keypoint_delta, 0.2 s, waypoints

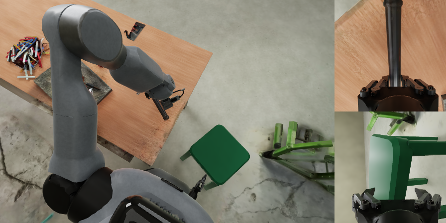R 222 1251 47, 55 41 73, -25 91 -33, 89. L -78 876 440, -19 91 36, -87 1 -49, 27. Camera 1697, 0 93 36, 100 0 0

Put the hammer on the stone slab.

R500500500501496502499504499 L500499502524499515477499488
